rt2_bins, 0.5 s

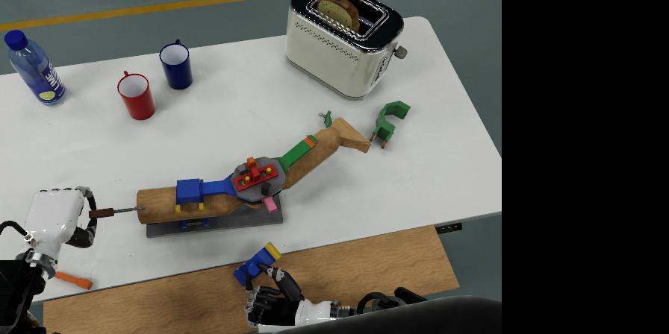R 293 -11 71, 95 27 -14, -30 76 -57, 19, tips -58 127 175, -65 171 193, -64 126 142, -82 132 131, -102 138 120. L 425 261 145, 26 -42 -87, 95 -4 31, 13, tips 20 128 183, 22 179 192, 28 136 142, 50 141 136, 71 145 129. Camera 98 30 867, 46 -8 -89, -17 -99 0

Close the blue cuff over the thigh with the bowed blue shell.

0 130 131 129 121 122 132 255 128 128 128 128 128 128 128 128 128 128 128 128 128 128 128 128 128 128 128 128 128 255 128 128 128 128 128 128 128 128 128 128 128 128 128 128 128
